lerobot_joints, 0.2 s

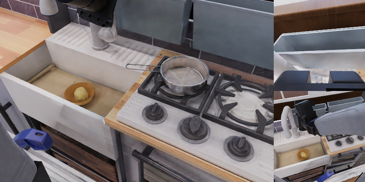R joints 24 95 52 9 12 19, 413 160 79, 83 14 -54, 5 -98 -17, 6. Camera 11 -155 351, 61 37 -70, 50 -87 -3
{"j1.pos": 24.0, "j2.pos": 94.7, "j3.pos": 52.2, "j4.pos": 9.1, "j5.pos": 12.3, "j6.pos": 19.5, "grip.pos": 8}

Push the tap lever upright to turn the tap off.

{"j1.pos": 24.0, "j2.pos": 94.7, "j3.pos": 52.2, "j4.pos": 9.0, "j5.pos": 12.2, "j6.pos": 19.5, "grip.pos": 8}
